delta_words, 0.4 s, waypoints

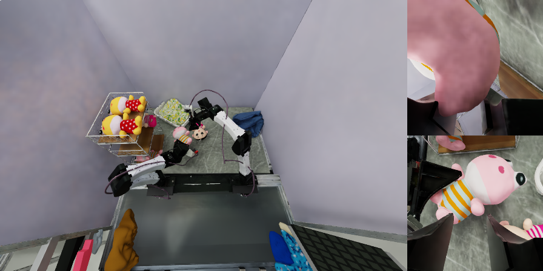R -89 704 498, -85 52 -12, -3 17 99, 44. L -182 814 428, 4 52 85, -22 84 -50, 26. Camera 971, 1 86 52, 100 -1 0

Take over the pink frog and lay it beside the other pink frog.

R left 10 up 16 near 1 tipnear 19 cw 4 tipleft 13 open 20 L left 49 down 1 near 17 tipnear 2 ccw 19 close 26
